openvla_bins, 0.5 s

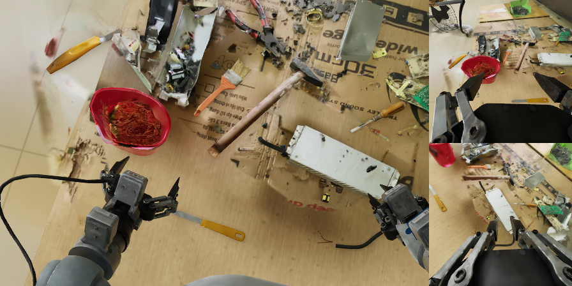R 310 94 1018, -20 -36 91, 81 -59 -6, 28. L -113 46 994, 31 -57 76, 92 37 -10, 101. Camera 1192, 0 -27 -96

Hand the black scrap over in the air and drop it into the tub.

137 112 143 107 140 61 71 128 128 128 128 128 128 255
